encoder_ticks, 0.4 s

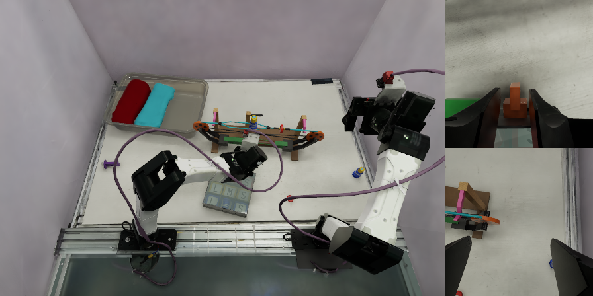R joints -27 63 79 -49 -24 -14, 291 -383 323, 86 1 -51, 1 -100 -1, 82. L joints -61 110 69 -14 -30 -35, 275 -49 44, 68 -19 -71, -27 -96 0, 29. Camera -172 23 944, 51 2 -86, 0 -100 -2
1738,2770,2948,1487,1771,1887,82,1354,3294,2833,1887,1710,1645,29

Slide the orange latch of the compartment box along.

1738,2770,2948,1487,1771,1887,82,1340,3306,2850,1872,1700,1627,18
